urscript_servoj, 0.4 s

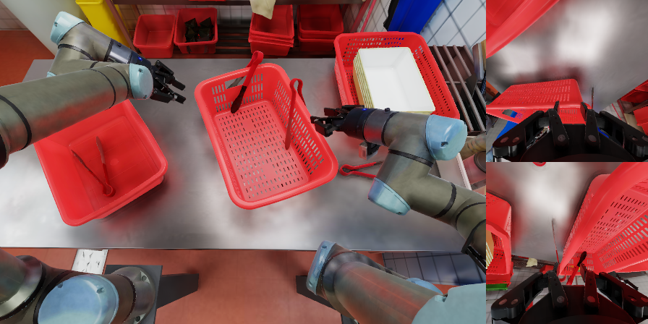R joints 64 -101 147 -167 -47 -45, 475 -209 194, 62 45 -64, -55 83 5, 50. L joints 83 -71 107 -135 -134 72, 576 211 177, 4 -69 -72, 99 12 -6, 50. Camera 72 3 749, 42 2 -91, 1 -100 -1
servoj([1.1190, -1.7587, 2.5666, -2.9149, -0.8269, -0.7854]) # right
rq_move(109) # right
servoj([1.4529, -1.2369, 1.8598, -2.3589, -2.3304, 1.2554]) # left
rq_move(111) # left

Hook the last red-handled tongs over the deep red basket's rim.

servoj([1.1132, -1.7755, 2.2963, -2.2488, -1.0143, -1.2482]) # right
rq_move(110) # right
servoj([1.4996, -1.3861, 1.9315, -2.0488, -2.0378, 1.6501]) # left
rq_move(108) # left
